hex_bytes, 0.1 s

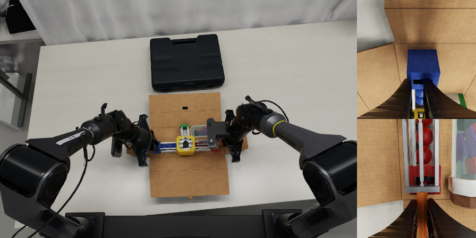R 137 815 264, -16 99 -2, -4 1 100, 9. L -92 816 253, 42 91 0, -5 2 100, 11. Camera 868, -2 92 39, 100 2 0

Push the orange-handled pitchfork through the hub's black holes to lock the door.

8197FD807800800800FFF7F9800803800800800E6F
